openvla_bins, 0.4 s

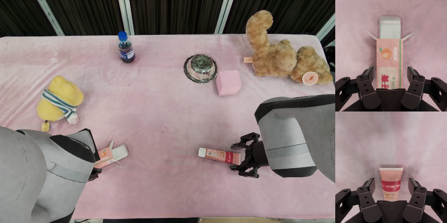R 223 152 813, -50 26 83, -16 91 -38, 60. L -237 161 794, 21 28 94, 41 85 -34, 60. Camera 832, 1 -38 -92

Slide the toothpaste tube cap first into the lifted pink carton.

128 128 127 128 128 128 180 128 128 128 128 128 128 180
